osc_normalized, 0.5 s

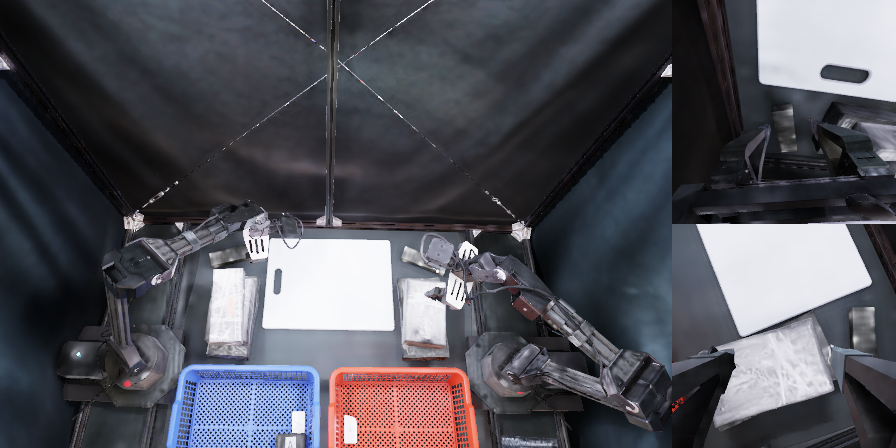R 171 -251 238, 18 44 -88, 93 -38 0, 60. L 321 218 61, 0 12 -99, -98 -22 -3, 59. Camera -211 -1 1255, 46 -2 -89, 1 -100 3

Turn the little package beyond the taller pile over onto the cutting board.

[0.000, 0.000, 0.000, 0.000, 0.000, 0.000, -1.00, 0.016, 0.021, -0.012, 0.000, 0.000, 0.000, -1.00]
